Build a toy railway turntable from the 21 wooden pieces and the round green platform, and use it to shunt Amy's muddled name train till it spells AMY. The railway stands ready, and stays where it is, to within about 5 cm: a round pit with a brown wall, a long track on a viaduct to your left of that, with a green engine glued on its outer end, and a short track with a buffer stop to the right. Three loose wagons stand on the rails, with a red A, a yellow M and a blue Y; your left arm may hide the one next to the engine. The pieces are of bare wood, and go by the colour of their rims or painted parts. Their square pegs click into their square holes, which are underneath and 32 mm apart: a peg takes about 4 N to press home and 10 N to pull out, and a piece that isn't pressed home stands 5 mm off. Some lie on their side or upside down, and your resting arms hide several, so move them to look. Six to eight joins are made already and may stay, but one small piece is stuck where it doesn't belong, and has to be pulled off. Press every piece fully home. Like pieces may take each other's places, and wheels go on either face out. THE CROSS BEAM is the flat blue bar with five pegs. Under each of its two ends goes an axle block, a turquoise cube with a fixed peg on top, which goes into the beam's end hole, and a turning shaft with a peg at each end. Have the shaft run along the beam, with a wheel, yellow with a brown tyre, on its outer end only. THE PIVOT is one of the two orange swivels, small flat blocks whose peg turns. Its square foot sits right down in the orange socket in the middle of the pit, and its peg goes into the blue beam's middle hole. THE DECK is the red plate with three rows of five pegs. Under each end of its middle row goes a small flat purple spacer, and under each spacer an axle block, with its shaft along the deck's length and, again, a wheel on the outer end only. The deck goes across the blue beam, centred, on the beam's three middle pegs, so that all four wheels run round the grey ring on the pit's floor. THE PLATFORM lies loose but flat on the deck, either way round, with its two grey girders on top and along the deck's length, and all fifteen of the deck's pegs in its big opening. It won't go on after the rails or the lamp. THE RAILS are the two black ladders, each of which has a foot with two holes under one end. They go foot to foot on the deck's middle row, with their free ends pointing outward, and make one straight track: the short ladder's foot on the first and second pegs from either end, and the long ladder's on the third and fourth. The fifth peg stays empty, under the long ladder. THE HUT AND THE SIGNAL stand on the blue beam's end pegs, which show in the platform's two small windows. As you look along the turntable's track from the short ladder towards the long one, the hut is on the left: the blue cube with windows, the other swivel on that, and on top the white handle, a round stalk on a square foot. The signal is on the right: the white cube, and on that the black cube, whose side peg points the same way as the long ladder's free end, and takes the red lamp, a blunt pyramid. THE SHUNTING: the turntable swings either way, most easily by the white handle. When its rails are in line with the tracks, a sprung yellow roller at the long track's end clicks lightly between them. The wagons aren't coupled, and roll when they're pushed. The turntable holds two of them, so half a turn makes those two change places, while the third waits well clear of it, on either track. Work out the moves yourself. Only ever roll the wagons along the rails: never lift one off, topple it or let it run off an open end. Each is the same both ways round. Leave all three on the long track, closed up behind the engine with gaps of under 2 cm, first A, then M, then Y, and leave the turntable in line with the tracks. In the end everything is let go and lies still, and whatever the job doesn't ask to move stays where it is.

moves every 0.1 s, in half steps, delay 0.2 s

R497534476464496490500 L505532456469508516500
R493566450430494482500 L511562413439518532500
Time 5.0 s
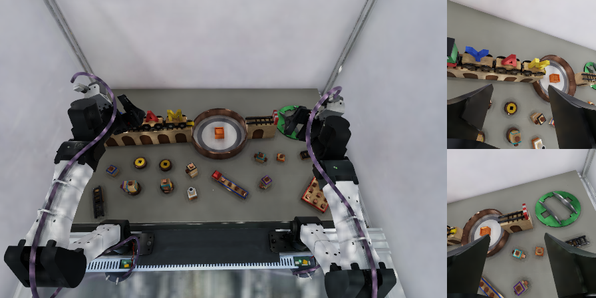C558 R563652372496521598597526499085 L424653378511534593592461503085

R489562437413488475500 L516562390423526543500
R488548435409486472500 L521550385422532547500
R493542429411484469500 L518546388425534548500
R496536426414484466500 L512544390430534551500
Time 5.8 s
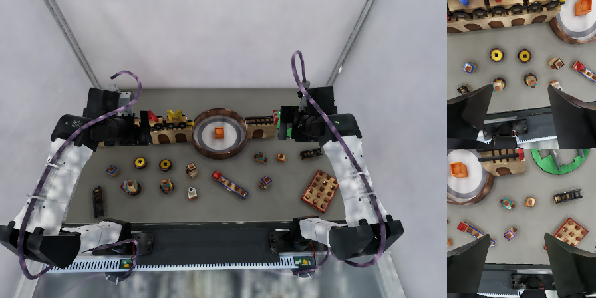C558 R557662364495580560600504503085 L433662357513580558599492488085

R509492476491498490500 L487502479492504513500
R507484481498500494500 L487496485497502509500
R505480490 L491494492500504506500
R505480494 L494492494499504504500
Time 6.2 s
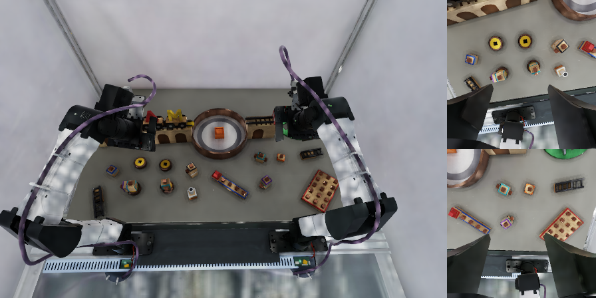C558 R557664362496587550600501506085 L434663354511586551599497484085

R503482497 L497492497
R501488497 L497492499
R501492497
R501494497
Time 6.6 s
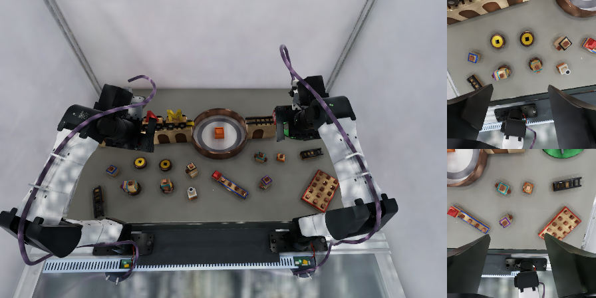C558 R557662362498586551600499506085 L433662353510586550598499482085

hold
hold
hold
hold
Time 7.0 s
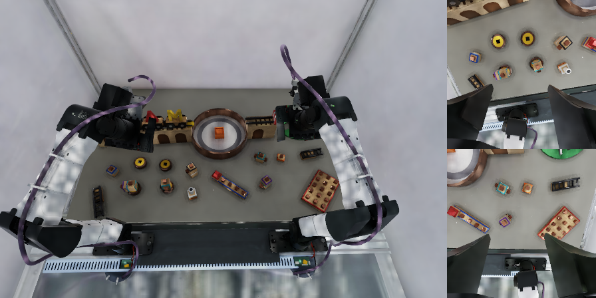C558 R557661361498586552600499506085 L433662353510586550598499482085

hold
R501516552519514500485
R504532601537528499485
R505568605542532500467
R503596591538534501477
R506618565537530503467
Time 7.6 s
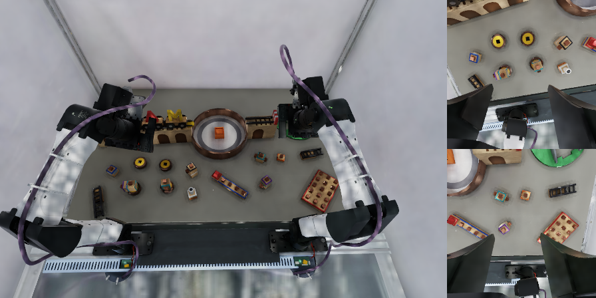C558 R558665368503581559600497500066 L433662353510586550598499482085

R508624552540530507482
R514638544540528507487
R515644541538528507500
R518634524525522505500
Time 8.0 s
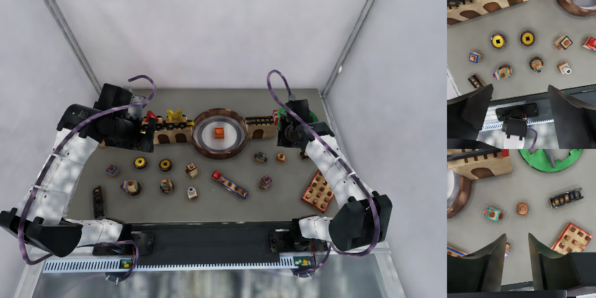C558 R560688372511575565599495488033 L433662353510586550598499482085

R520620504511518503500
R514574506508514504500
R511540507508510504500
R507518510508508504500
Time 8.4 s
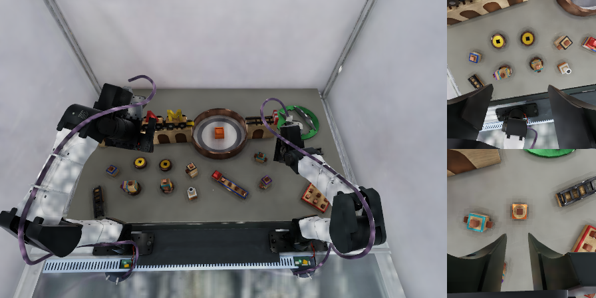C558 R562708371515573567598496482033 L433662353510586550598499482085

R508512506505508503500
R508518498501508502500
R509522495498508501500
R508520493498506501500
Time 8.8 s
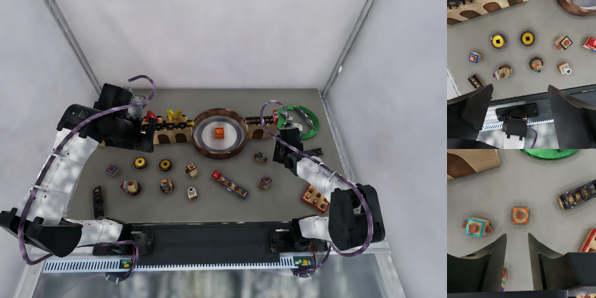C558 R562708373515570570598497481033 L433662353510586550598499482085

R506516494
R503508497
hold
hold
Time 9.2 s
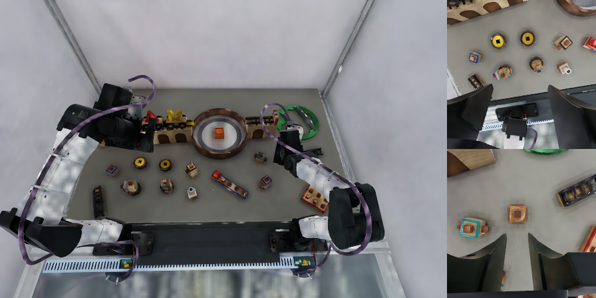C558 R563710372517571568598498478033 L433662353510586550598499482085

hold
hold
R504504526503500501500
R506506546504500501500
R505506555507500502500
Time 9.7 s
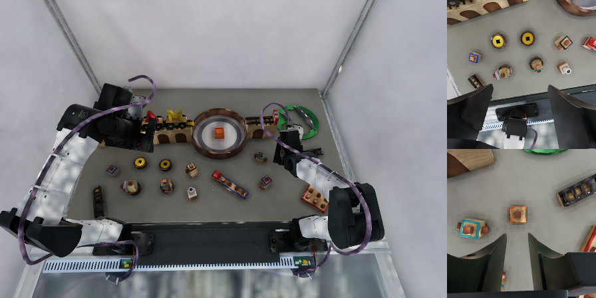C558 R563711372517571569598498478033 L433662353510586550598499482085

R501500558509498501500
R496488562513494502500
R495482558514494504500
R493488544511494503500
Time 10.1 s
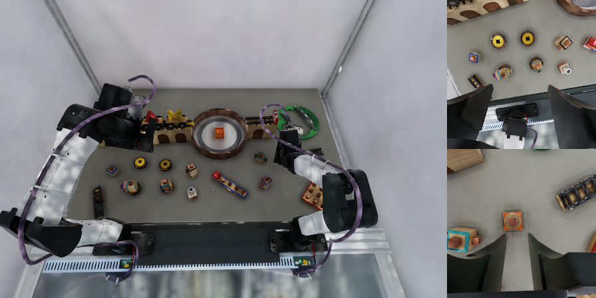C558 R566717376520572566597496474033 L433662353510586550598499482085

R489488533509492503500
R487488527508492504500
R488492521505492503500
R488498516503492503500
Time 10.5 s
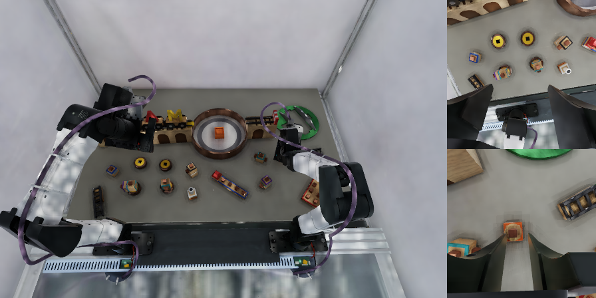C558 R566718379521571567596497473033 L433662353510586550598499482085

R489502512501492502500
R490506507501492502500
R490502507501492502500
R492500507501492502500
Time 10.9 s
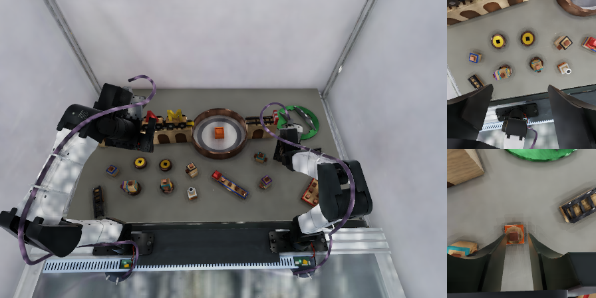C558 R566719380521571567596497473033 L433662353510586550598499482085

R491500505501492502500
R490500503501492502500
R490500503499492503500
R490500501499492503500
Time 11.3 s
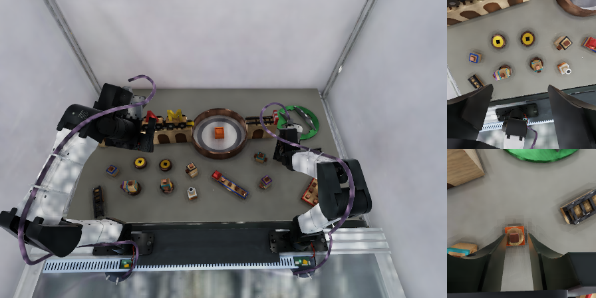C558 R566719380521570568596498473033 L433662353510586550598499482085

R492500500498492501500
R494500500
hold
hold
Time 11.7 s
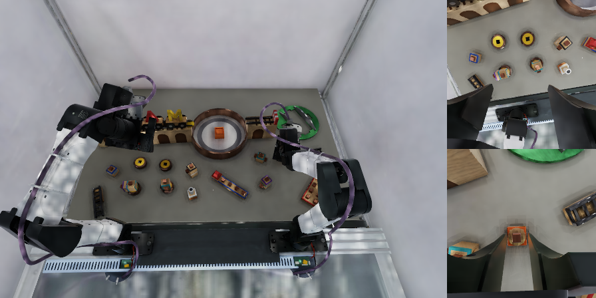C558 R565719381518571568597498476033 L433662353510586550598499482085

hold
hold
R500498500500502500467
R500498500500502500467
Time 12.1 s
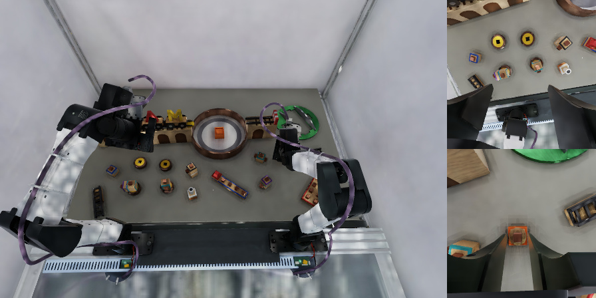C558 R565719381517571568597498477033 L433662353510586550598499482085

R500500500500502500478
R502500499500502500488
R503498501500502500488
R503498501500502500488
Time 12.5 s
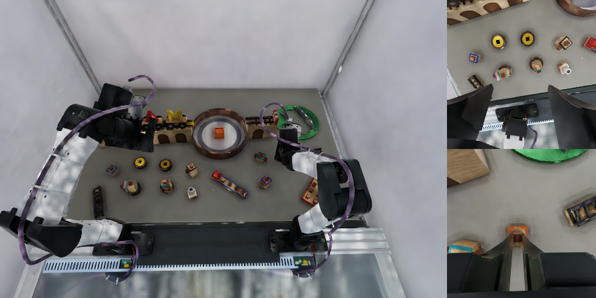C558 R565719380517571568597498477012 L433662353510586550598499482085

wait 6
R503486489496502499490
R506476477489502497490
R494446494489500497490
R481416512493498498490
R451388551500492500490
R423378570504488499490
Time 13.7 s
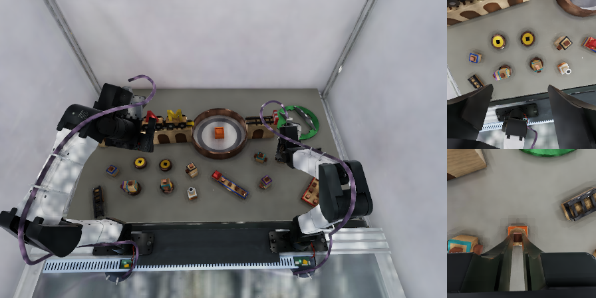C558 R565715380518575564597496477012 L433662353510586550598499482085

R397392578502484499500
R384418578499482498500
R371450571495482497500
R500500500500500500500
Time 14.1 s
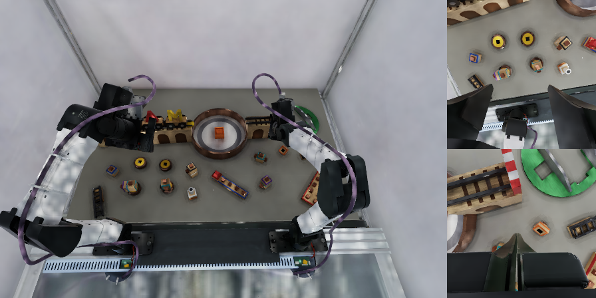C558 R550694396511570570599499485000 L433662353510586550598499482085

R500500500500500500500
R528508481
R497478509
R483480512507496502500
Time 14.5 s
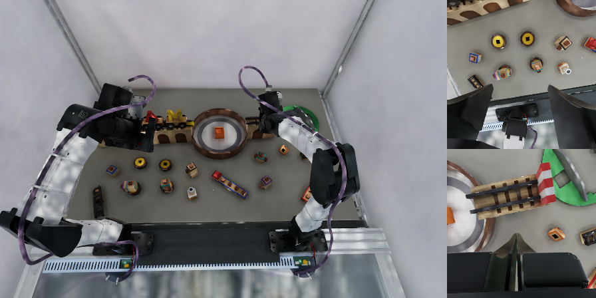C558 R547695397512573568599497486000 L433662353510586550598499482085

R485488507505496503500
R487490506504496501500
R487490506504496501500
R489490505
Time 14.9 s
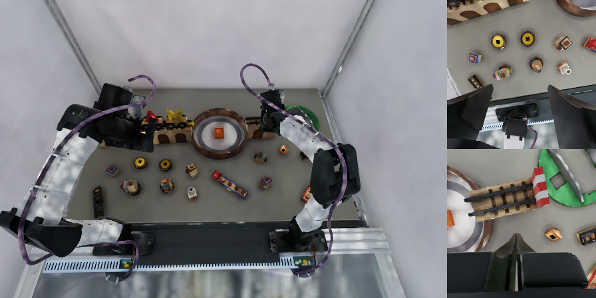C558 R546693398511572569599498487000 L433662353510586550598499482085

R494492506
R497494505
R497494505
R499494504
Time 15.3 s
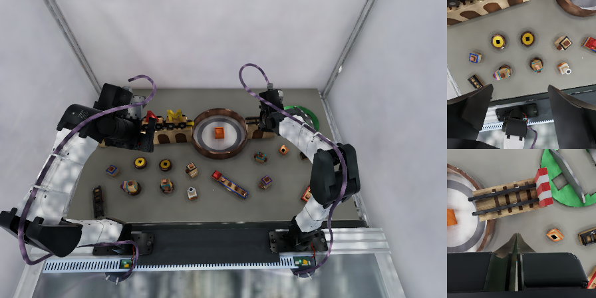C558 R545693398510572569599498488000 L433662353510586550598499482085

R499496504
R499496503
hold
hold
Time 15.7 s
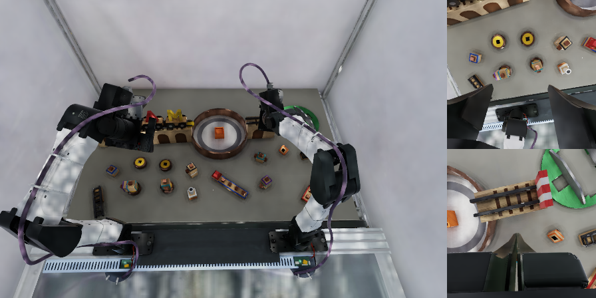C558 R545692399510571570599499488000 L433662353510586550598499482085

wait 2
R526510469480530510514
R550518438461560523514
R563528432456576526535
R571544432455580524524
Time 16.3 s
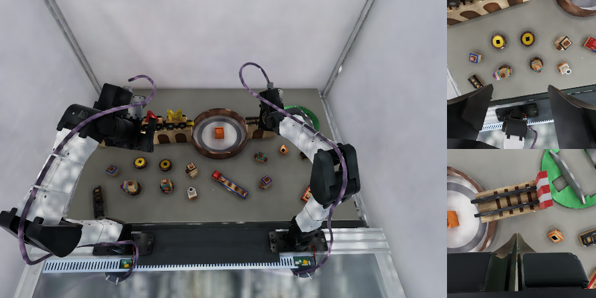C558 R545690398511573568598502483012 L433662353510586550598499482085

R576576428454584521533
R576592428455586518517
R579598438460580512512
R580598448464574507500
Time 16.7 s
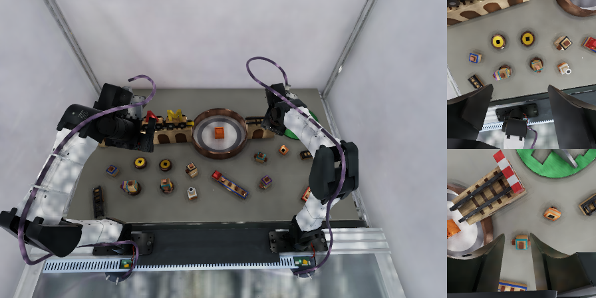C558 R553696392521585548586508449050 L433662353510586550598499482085

R569590458471552501500
R555584460474534498500
R538564461480520496500
R528548462484514495500
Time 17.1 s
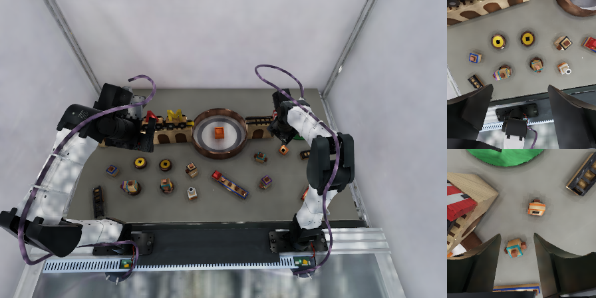C558 R561706390527591533569506428051 L433662353510586550598499482085

R522534468486510496500
R520530471488510495500
R520530469486510496500
R522530468486510496500
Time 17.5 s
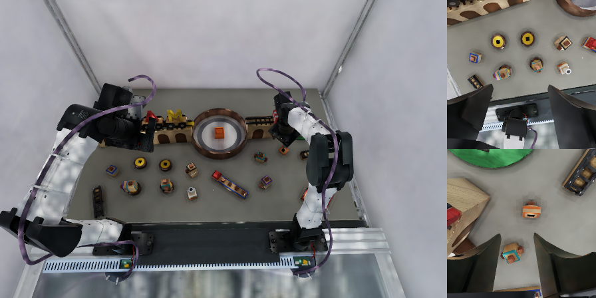C558 R562708389528591531568505426051 L433662353510586550598499482085

R520528469488508495500
R515520474490506495500
R507510483492502496500
R502500493
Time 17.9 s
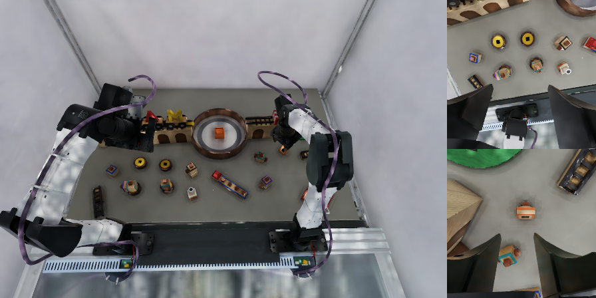C558 R564712386530592526565501424051 L433662353510586550598499482085

hold
hold
R499496503
R499496504
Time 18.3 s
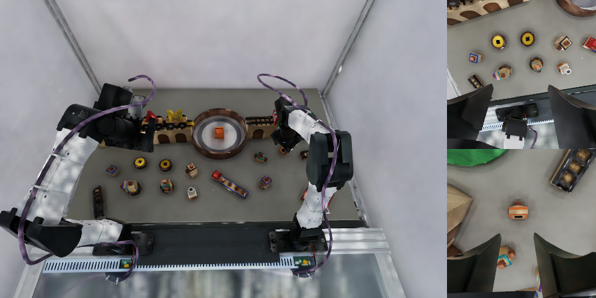C558 R565712385531592524564498423051 L433662353510586550598499482085

R497496505
R497496505
R497496505
R499496504
R499496504
R504502501500500500500
R511512496496502501500
R517516493494502502500
R515516493494502502500
R508512493
R500508494
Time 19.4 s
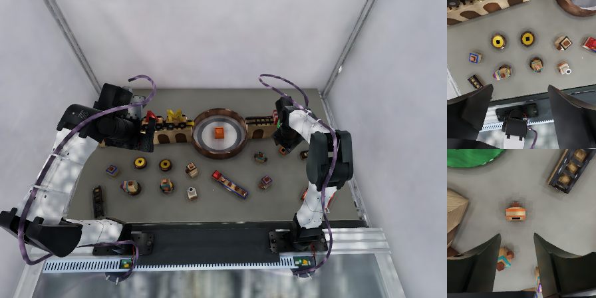C558 R567713384532592522563497422051 L433662353510586550598499482085

R496508495
R496508495
R496506495
R496506495
R496506495
R496506495
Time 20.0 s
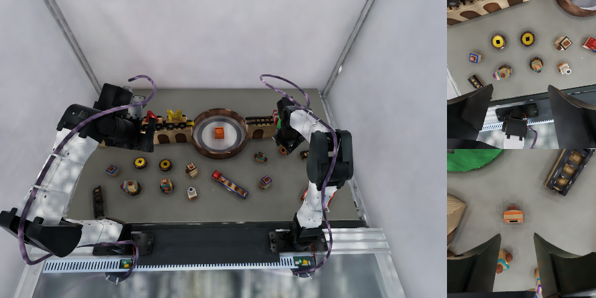C558 R567713384532592521563497422051 L433662353510586550598499482085

R496506495
R497506497
R499506496
R499504498
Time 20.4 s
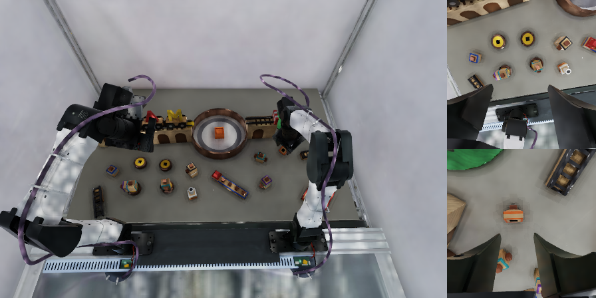C558 R567714384531593521563497423051 L433662353510586550598499482085

hold
hold
hold
R503512516504498501500
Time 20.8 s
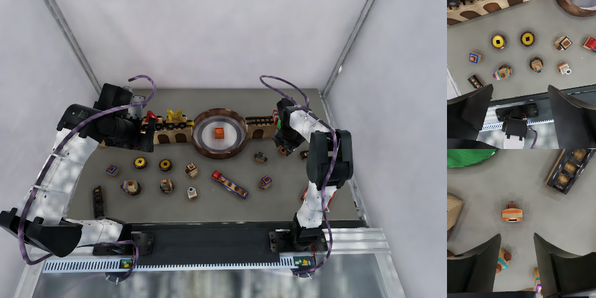C558 R567714383530593520563496423051 L433662353510586550598499482085

R503522529509496501500
R503522530509496501500
R506526525506496500500
R505522522
R508522519
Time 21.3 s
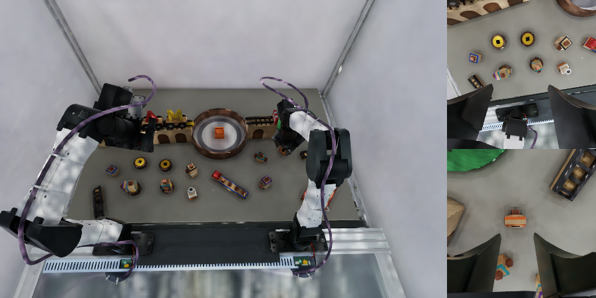C558 R567718386530593522564498424051 L433662353510586550598499482085

R506516513
R505514509
R504512507503500501500
R504514507
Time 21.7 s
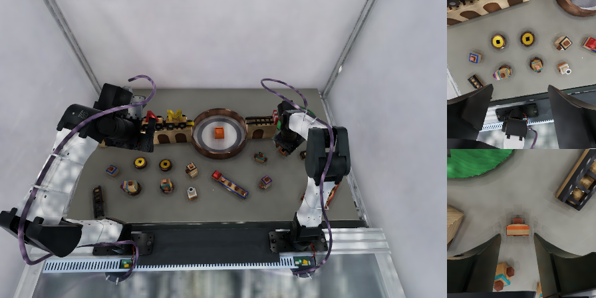C558 R569721387530593523565498424051 L433662353510586550598499482085

R506516506500502500500
R504512505
R503508501
R502502499500500500500
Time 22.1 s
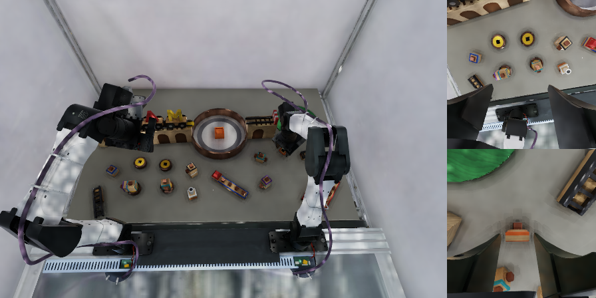C558 R569724388529593523565498424051 L433662353510586550598499482085

R502498499500500500494
R501496502500500500494
R501496502500500500495
hold
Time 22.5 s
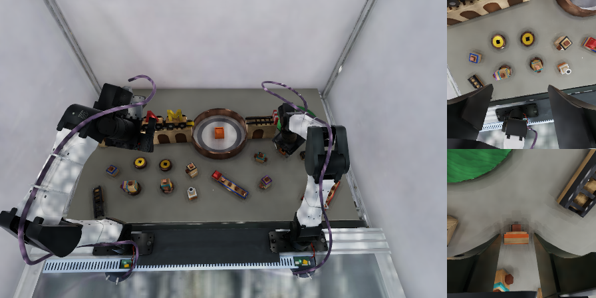C558 R569724387530593522565498424046 L433662353510586550598499482085

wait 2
R501496502500500500494
R501496502500500500494
R501496502500500500495
R499496503
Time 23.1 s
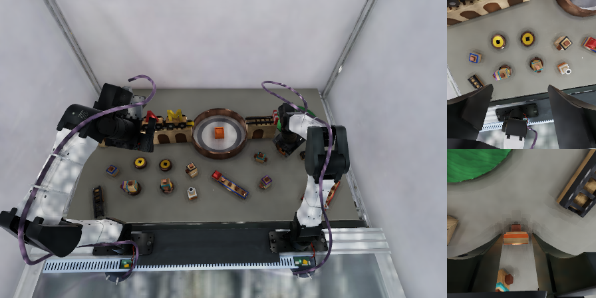C558 R569724387530593522565498424041 L433662353510586550598499482085

R499496504
R499496504
R500496506502500499477
R500496506502500499477
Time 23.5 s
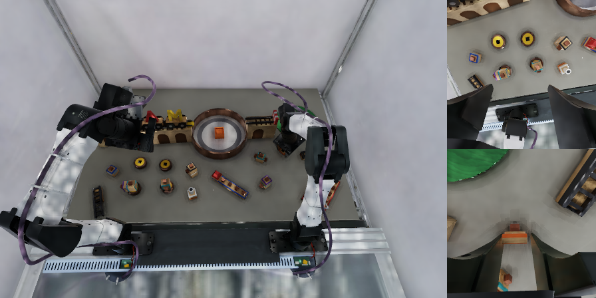C558 R569724387530593521565497424040 L433662353510586550598499482085

R499496504502500499465
R499498503502500499470
R500500500500500500470
R500500500500500500470
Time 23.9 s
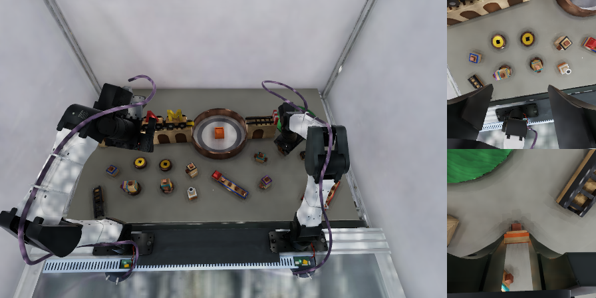C558 R569724387530593522565497424031 L433662353510586550598499482085

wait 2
R500486494498500501490 L551472530505496469500
R500472487494500500490 L601442563508492439500
R498458488494500500490 L634416588512490417482
R500446492 L647408601511492407482
R498438492 L641408590508498405467
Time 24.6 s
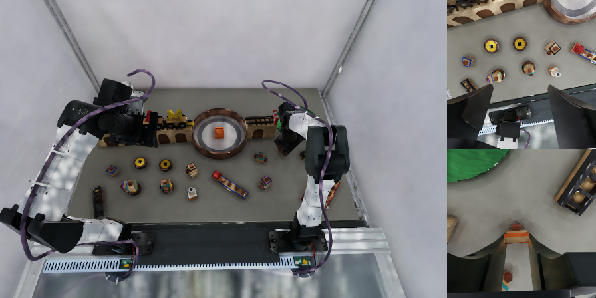C558 R569722387530593520565496424031 L442657360523581553597483484080

R498432492 L633404584506504404480
R487422504506492505490 L624400577504508405467
R478414515512486511490 L623394573502514405481
R434394544529458527490 L626394568498522406486
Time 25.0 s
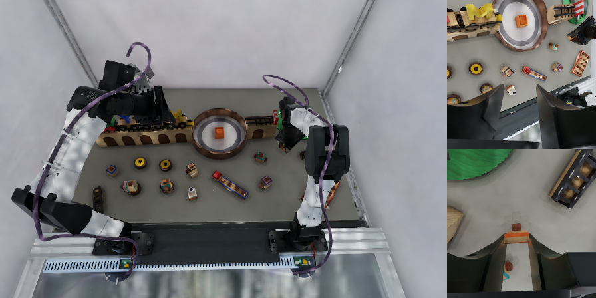C558 R569716387530594518565494424031 L460647373552564556583446485043

R391378567546430540490 L631394564496530407500
R366362573560410544490 L613418553493530425500
R352350575572400545490 L597438541494528441500
R356344562579398538490 L561456521498520465500
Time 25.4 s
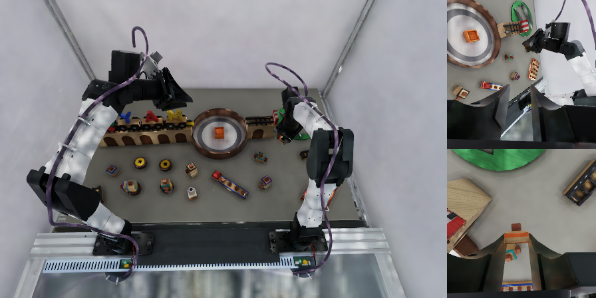C558 R560703394511593534579513440031 L477638384577540549554418483029

R363340551583398533490 L537468503502512480500
R368342533587398525490 L520472492505508490500
R371348515590398520490 L514476490506506494500
R374356497593400515490 L511478488505506494500
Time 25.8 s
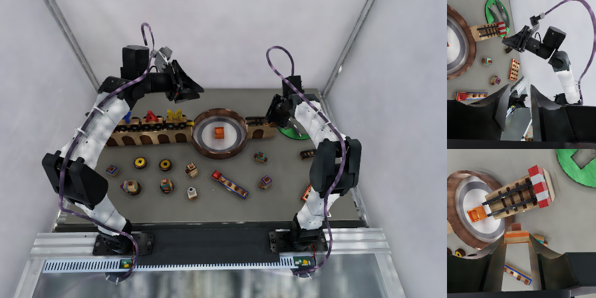C558 R543684402475576560591540487031 L483636388584532544543411483029

R378358484595402510490 L511480488505506494500
R380356472600406507490 L511480488505506494500
R381352461604408505490 L511480488505506494500
R383352448606412505490 L511480488505506494500
